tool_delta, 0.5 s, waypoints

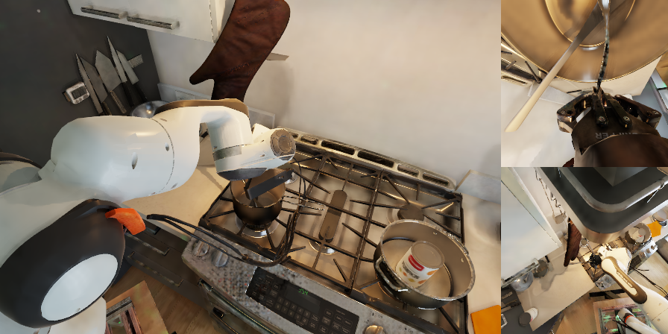R -57 624 645, -37 73 57, -84 0 -54, 8. Camera 788, 0 70 71, 100 1 0

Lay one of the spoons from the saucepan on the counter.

R437508483500537500492
